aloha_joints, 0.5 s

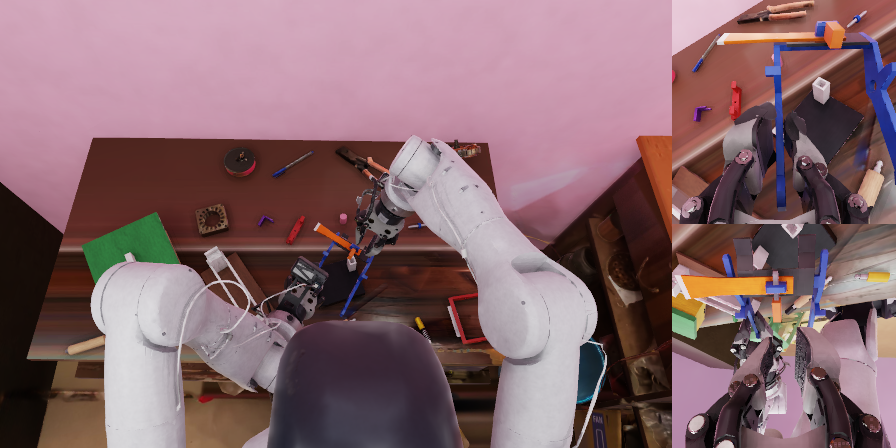R joints 48 -90 -70 -64 111 37 67, 474 -62 222, -16 37 -92, -49 -84 -25, 19. L joints -40 -88 65 -127 -71 35 64, 438 41 150, 85 -38 -36, -48 -85 -23, 6. Camera 78 14 1111, 45 -2 -90, -1 -100 1
[-0.707, -1.531, 1.128, -2.221, -1.239, 0.603, 1.111, 0.05, 0.838, -1.565, -1.230, -1.125, 1.939, 0.650, 1.171, 0.15]

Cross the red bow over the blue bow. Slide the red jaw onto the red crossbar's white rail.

[-0.843, -1.479, 0.991, -2.229, -1.376, 0.567, 0.808, 0.00, 0.867, -1.441, -1.275, -1.177, 1.832, 0.583, 1.220, 0.16]
